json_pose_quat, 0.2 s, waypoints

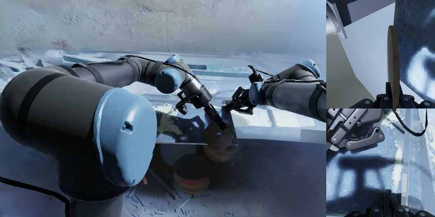R 534 -238 770, -11 76 -64, 99 14 0, 11. L 429 -193 806, -55 -64 -54, 70 1 -71, 7. Camera 80 0 1477, 53 5 -85, 5 -100 -3
{"right": {"position": [0.534, -0.238, 0.770], "rotation": [0.320, -0.594, -0.684, -0.277], "gripper": 0.011}, "left": {"position": [0.429, -0.193, 0.806], "rotation": [0.036, -0.519, -0.708, 0.477], "gripper": 0.007}}

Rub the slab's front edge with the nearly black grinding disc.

{"right": {"position": [0.533, -0.239, 0.768], "rotation": [0.321, -0.596, -0.683, -0.274]}, "left": {"position": [0.429, -0.209, 0.806], "rotation": [0.032, -0.517, -0.708, 0.480], "gripper": 0.000}}
